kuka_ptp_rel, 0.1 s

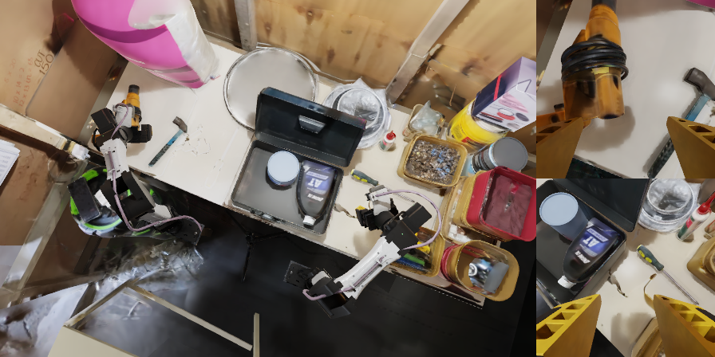R joints -28 84 82 -75 -33 -65, 298 -333 232, 43 39 -81, 67 -74 0, 57. L joints 51 94 62 -34 14 27, 267 547 91, 44 16 -88, 36 -93 0, 94. Camera 57 -75 1419, 17 7 -98, 37 -93 0

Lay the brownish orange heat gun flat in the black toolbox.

R: GRIP(57.8)
L: PTP_REL {A1 0.39, A2 1.42, A3 1.90, A4 -0.62, A5 0.16, A6 0.41}
L: GRIP(94.0)
